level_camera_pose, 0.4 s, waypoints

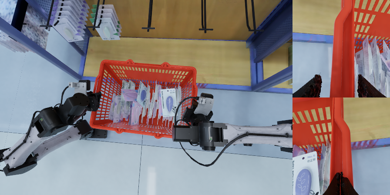R 134 735 131, -1 63 77, 97 19 -14, 3. L -294 741 176, 21 75 63, 98 -19 -10, 43. Camera 978, -9 97 21, 100 9 0
R534684283499563577597519486003 L427685294521575563598481490043

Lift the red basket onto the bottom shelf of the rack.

R532684282496564577597521487000 L429686295524574563597479488004
